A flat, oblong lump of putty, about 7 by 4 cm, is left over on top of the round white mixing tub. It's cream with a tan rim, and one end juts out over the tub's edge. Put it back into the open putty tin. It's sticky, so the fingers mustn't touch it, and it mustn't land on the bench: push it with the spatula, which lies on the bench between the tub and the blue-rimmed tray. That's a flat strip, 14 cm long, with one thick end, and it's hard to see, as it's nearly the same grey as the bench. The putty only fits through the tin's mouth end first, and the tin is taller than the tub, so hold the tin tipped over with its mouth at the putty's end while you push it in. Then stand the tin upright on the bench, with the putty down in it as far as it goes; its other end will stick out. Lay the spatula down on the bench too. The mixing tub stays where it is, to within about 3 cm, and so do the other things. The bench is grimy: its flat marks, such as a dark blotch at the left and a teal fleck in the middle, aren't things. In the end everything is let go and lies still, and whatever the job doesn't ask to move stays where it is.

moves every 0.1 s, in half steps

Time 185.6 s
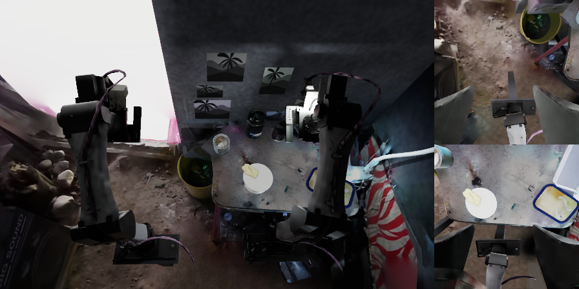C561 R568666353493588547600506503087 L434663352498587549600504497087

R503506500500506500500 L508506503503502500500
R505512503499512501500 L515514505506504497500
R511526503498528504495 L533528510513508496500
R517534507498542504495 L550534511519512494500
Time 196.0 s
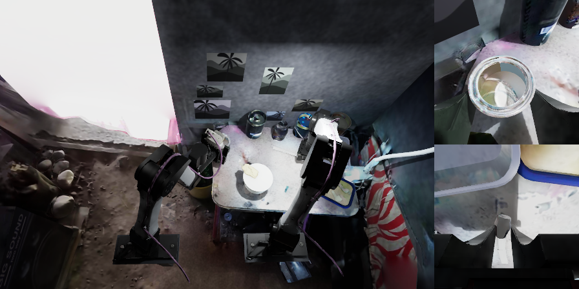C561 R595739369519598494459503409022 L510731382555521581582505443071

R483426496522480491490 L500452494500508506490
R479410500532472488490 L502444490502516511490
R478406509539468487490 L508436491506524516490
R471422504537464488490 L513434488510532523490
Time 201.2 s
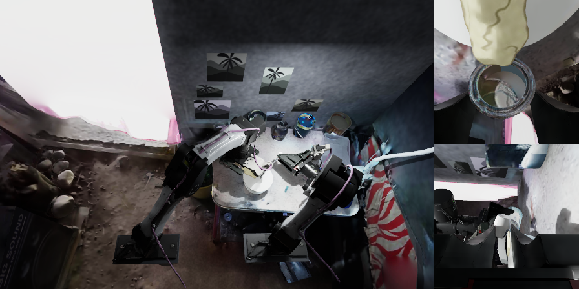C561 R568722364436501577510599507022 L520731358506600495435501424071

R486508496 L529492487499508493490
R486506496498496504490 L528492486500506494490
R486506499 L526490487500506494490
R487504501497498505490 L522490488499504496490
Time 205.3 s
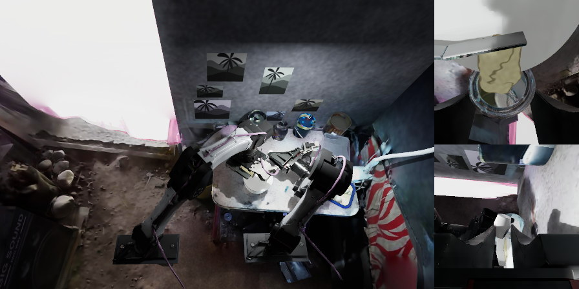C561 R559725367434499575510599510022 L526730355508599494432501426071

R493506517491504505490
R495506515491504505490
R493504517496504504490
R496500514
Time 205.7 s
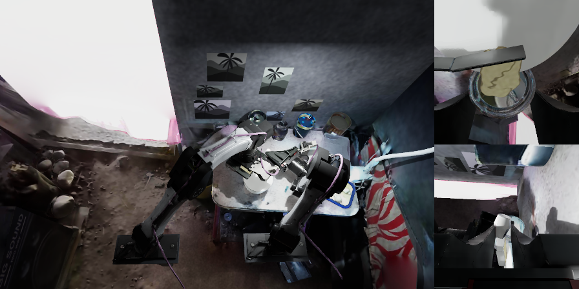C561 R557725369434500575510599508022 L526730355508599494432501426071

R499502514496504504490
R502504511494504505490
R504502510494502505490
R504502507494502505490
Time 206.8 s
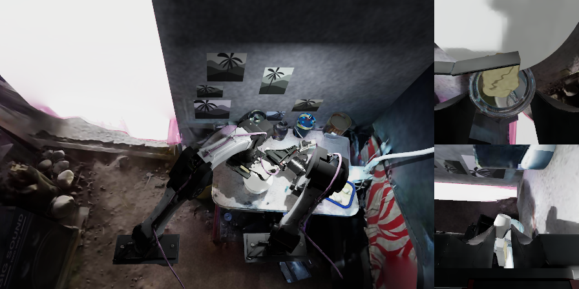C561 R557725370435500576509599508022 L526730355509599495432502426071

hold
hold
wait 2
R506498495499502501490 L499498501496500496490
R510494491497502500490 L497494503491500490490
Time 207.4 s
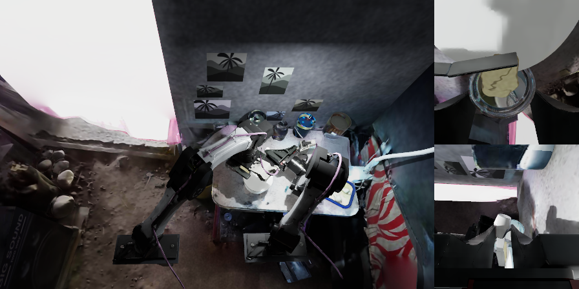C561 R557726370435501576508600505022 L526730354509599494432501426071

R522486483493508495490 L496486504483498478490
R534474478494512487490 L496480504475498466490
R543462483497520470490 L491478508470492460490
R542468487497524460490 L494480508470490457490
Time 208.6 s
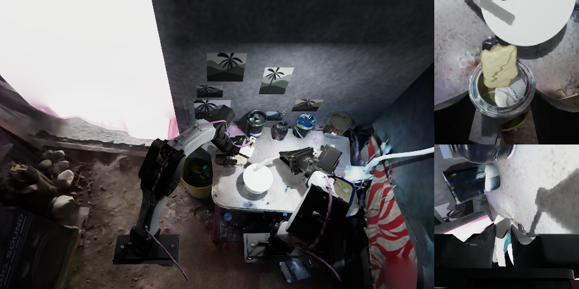C561 R572722364474555579526583451022 L521725359564575482461511408071

R548486508472532469490 L499486496474458465490
R551484508472534472490 L497486494472458466490
R551482508473536473490 L499490496475458466490
R549484507473536473490 L499494496476458465490
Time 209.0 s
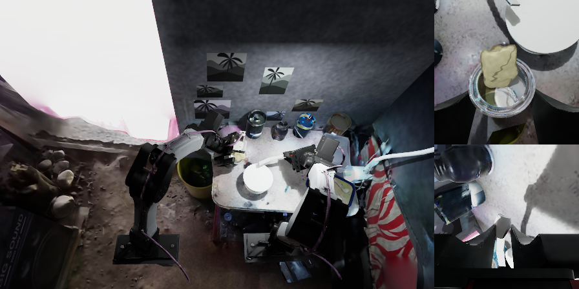C561 R576722364492573568527568431022 L521724361579561496484515402071

R545490505470536476490 L497500494479458468490
R542498505469538480490 L495506494478456469490
R539512505465538485490 L496510498479456471490
R537518502465540488490 L494514503479456473490
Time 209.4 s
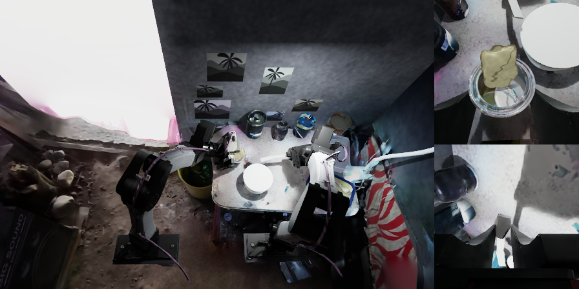C561 R579723363507586551519549415022 L522723361589544514507516402071

R535518503465540488490 L491518508480454475490
R535514503465540488490 L492520512483452475490
R534516505465538488490 L493520517486450475490
R532520506467538490490 L498524518486450475490
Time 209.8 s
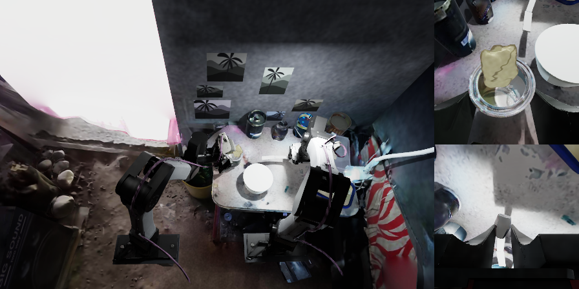C561 R582726362517595527505526404022 L521722363590527535532515406071

R527532506468538491490 L499534520486452478490
R521538505472534493490 L496550520481456482490
R517534504479528495490 L490558519481462488490
R514528504485522495490 L490554519485470492490
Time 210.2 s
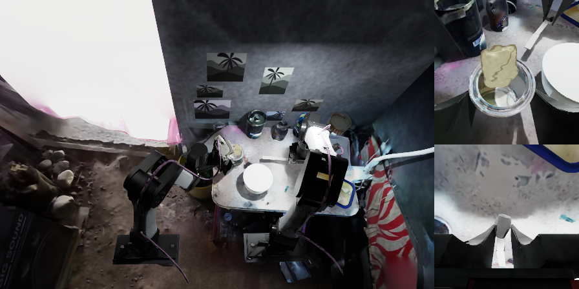C561 R583733362521598507491509401022 L522723364585517550549509413071

R512520505490518495490 L492546518488476495490
R510518505492514497490 L493542517490480498490
R508516503493512498490 L495540512493484498490
R505512503495510497490 L495538512494488500490
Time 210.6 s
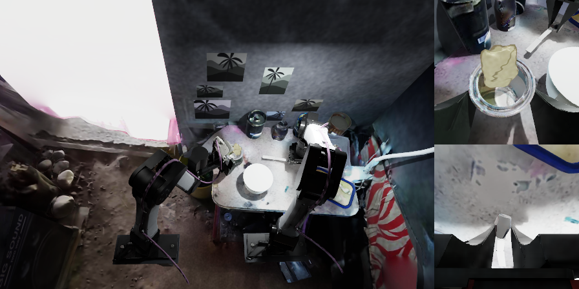C561 R584736363521598501485504401022 L522724365582515555555506417071

R505510503497506497490 L495544510493490501490
R504512502 L494546508493492501490
R504512502 L495544507494494503490
R504512499 L496542504494494503490
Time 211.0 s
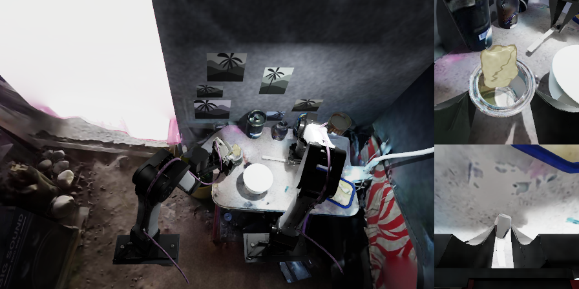C561 R584738363521598499483503401022 L522727366581516556556505417071

R504512499 L495538507494494503490
R504510496 L497536505496496501490
R503508495 L497534505494496503490
R503508495 L497532505494496503490
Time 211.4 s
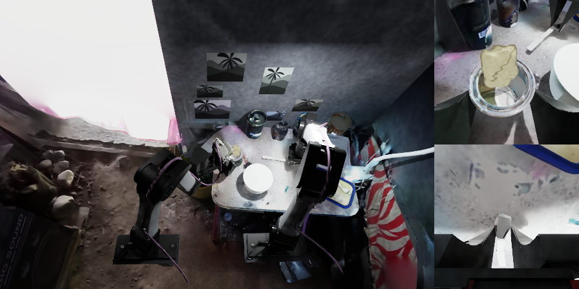C561 R584738363521598499483503402022 L522728366581515556556505418071

R503508495 L495530507494496503490
R503508495 L495530507494496503490
R503508495 L495530507494496503490
R503508495 L495530507496494504490
R502508493 L495530507496494504490
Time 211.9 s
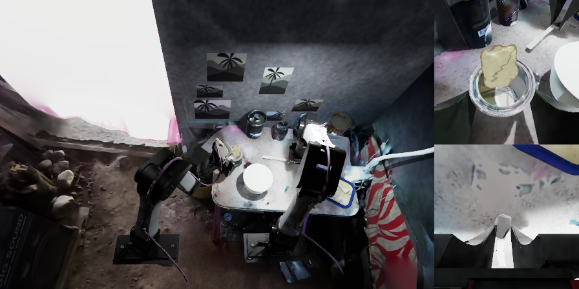C561 R585738364522598500483504402022 L522729366581516556557504418071

R500506492 L497524505
R498506491 L497518505
R499504493 L498518504
R497504494 L498518504
R497504494 L498518504
R497504494 L498518504
R497504494 L498518504
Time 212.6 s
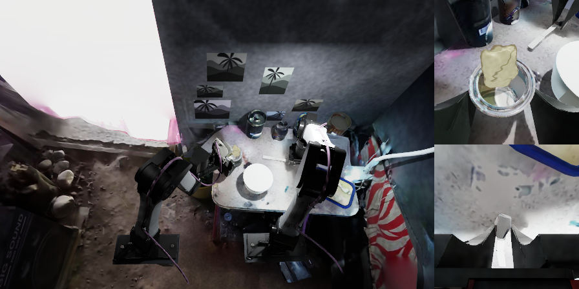C561 R585739364522597499483503402022 L522729366580517557557504418071

R497504494 L498518504
R497504494 L500516503
R497504494 L501508504
R497502497 L501504504
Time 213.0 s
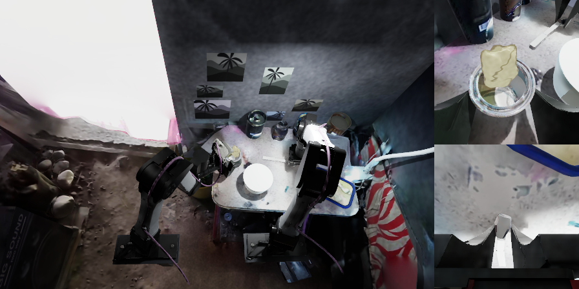C561 R585739363522597499483503402022 L521730366580518557558504418071

L501504504
L501504504
L501504504
L501504504
L501504504
L500504503
L501504501
L500504500
L500504500
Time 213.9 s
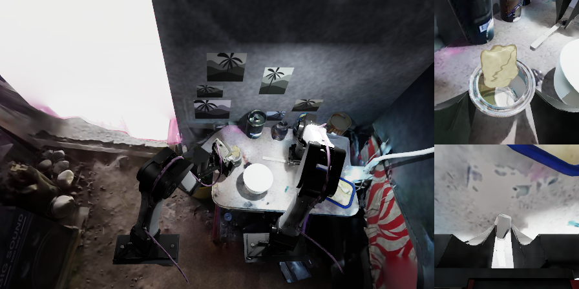C561 R585739363522597499483503402022 L522730366580517558558504419071

R500500500500500500518 L500504500500500500517
R500500500500500500518 L500504500500500500517
R500500500500500500516 L500504500500500500515
hold
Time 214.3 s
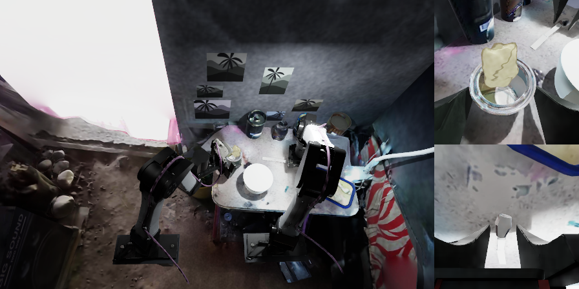C561 R585739363522597499483503402039 L522731366580517558558504419087

hold
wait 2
R503492500 L491500492
R504484499 L480498486
R511462498 L455496468
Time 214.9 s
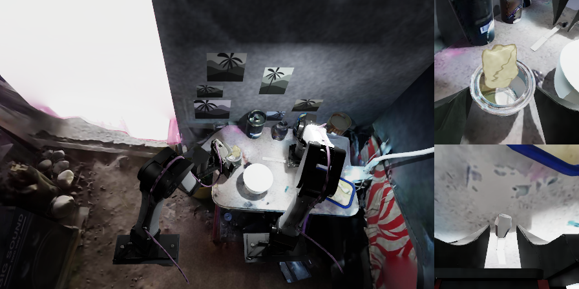C561 R584739362522598497483501402039 L521731366580517558558504419087

R517442501 L433494452
R523424514509500498500 L428472452
R530414524513500496500 L440452460
R530416521514500495500 L455452465503504497500
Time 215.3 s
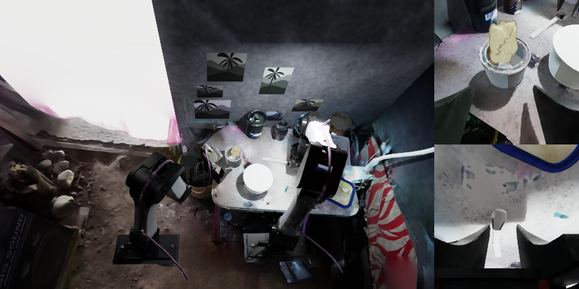C561 R585733360520598493482497402039 L511728360579517559560503420087

R529414520514498495500 L457454464
R527410516514498495500 L453454462
R526418517514498495500 L461456468
R523428517514498495500 L472462474504506499500
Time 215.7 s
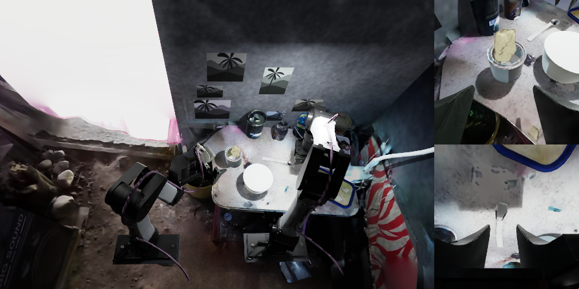C561 R587726361521598494482498402039 L505720356579517559560502420087

R519444515513498496500 L483486478501506501500
R516456512512498495500 L485500481
R515460511512498495500 L490502482
R513462512510498496500 L488504484
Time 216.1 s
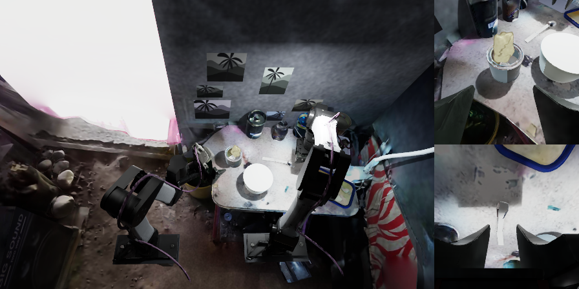C561 R588724361521598494482498402039 L505719355580516558559502419087

R513460512510498496500 L488504487
R513460512512498495500 L488502487
R513462512512498495500 L488502487
R513464512512498495500 L488502487
R514464509510498496500 L488502487
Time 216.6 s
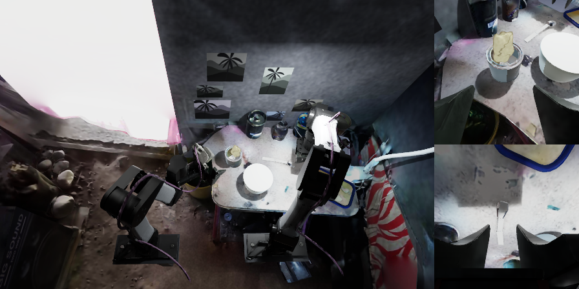C561 R588724361521598494482498402039 L505719355580517558559502419087

R514464509510498496500 L488502487
R512464511510498496500 L492500491
R513464512512498495500 L496500496
R513464512512498495500 L497502497
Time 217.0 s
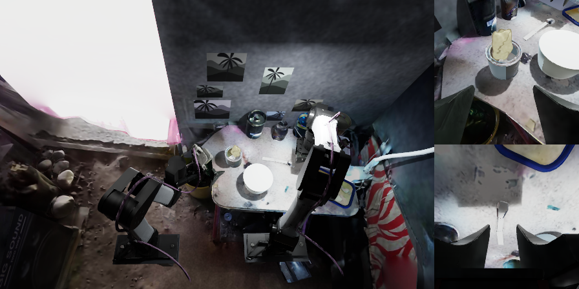C561 R588724361521598494482498402039 L504719354580517557558503418087

R514464509510498496500 L497502497
R514464509510498496500
R514464509510498496500
R513464512512498495500
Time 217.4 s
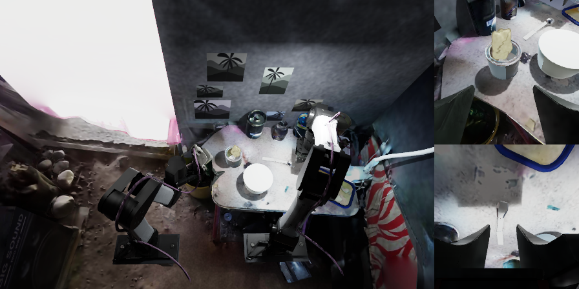C561 R588724361521598494482498402039 L504719354580517557558503418087

R513464512512498495500
R514464509510498496500
R514464509510498496500
R515464511510498496500
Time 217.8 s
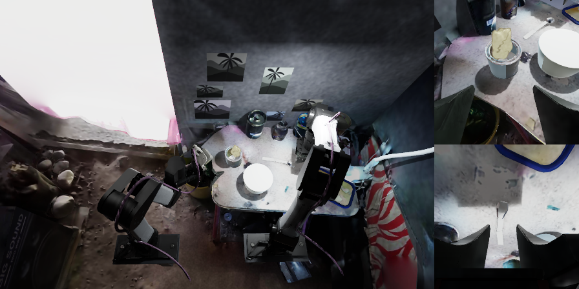C561 R588724361521598494482498402039 L503719354580517557558503418087

R513464512512498495500
R513464512512498495500
R514464509510500496500
R514464509510500496500
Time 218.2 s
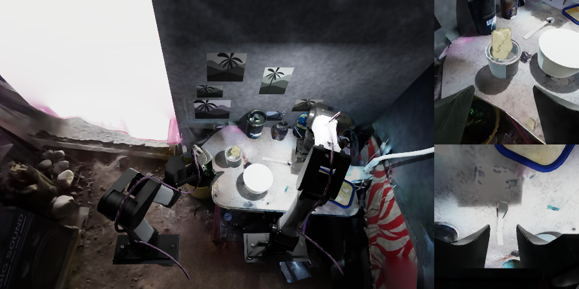C561 R588724361521598494482498402039 L503719354580517557558503418087

R513464512512500495500
R513464512512498495500
R514464509510498496500
R514464509510498496500
R513464512510500496500
R513464512512500495500
done
